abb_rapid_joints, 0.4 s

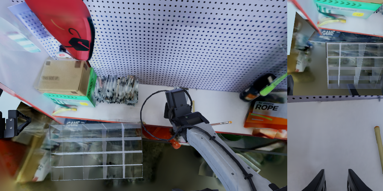R joints 14 85 53 -24 18 20, 370 -191 105, 59 -17 -79, -22 -97 5, 28. L joints 34 84 103 -87 15 31, 266 358 297, 45 -1 -89, 0 -100 1, 98. Camera 108 -30 706, 48 -2 -88, -5 -100 0
T_ROB_R: MoveAbsJ [14.0,85.5,53.3,-24.0,18.4,20.5], vmax, fine, tool0;
T_ROB_R: g_MoveTo 27.5;
T_ROB_L: MoveAbsJ [34.4,83.8,103.4,-87.4,15.3,31.1], vmax, fine, tool0;
T_ROB_L: g_MoveTo 98.2;

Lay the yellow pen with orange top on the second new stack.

T_ROB_R: MoveAbsJ [-3.0,78.8,41.0,-14.2,3.9,4.8], vmax, fine, tool0;
T_ROB_R: g_MoveTo 27.9;
